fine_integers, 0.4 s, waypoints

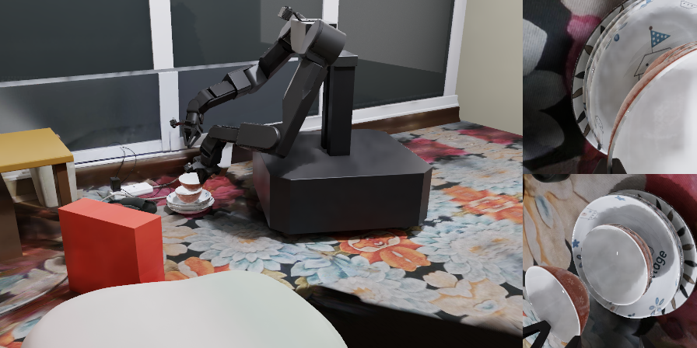R 582 -207 240, 26 53 -80, -34 -73 -59, 28. L 535 20 154, 25 -29 -92, 54 -75 38, 2. Base. Camera 582 1967 890, -13 -93 -34, -99 14 0
58226,-20701,23999,-24546,5513,-1900,2753,53513,2030,15448,26349,8628,2097,212,0,0,0

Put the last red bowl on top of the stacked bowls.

58296,-20717,23959,-24641,5538,-1885,2842,55579,-4721,14396,26384,8478,1800,0,0,0,-20
